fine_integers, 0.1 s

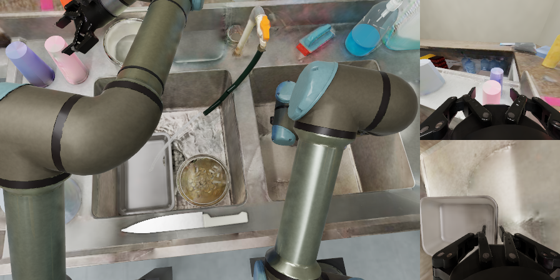R 565 -348 35, -5 -27 -96, 16 95 -27, 36. L 720 385 466, -23 85 -48, 97 26 0, 88. Camera 163 59 1175, 31 -7 -95, -10 -99 4
56492,-34759,3458,-2656,-30783,4306,3640,72035,38535,46582,-13182,-17208,-7843,8760

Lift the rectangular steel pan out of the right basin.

56593,-34847,3455,-2628,-30803,4301,0,72047,38532,46568,-13194,-17209,-7838,8750
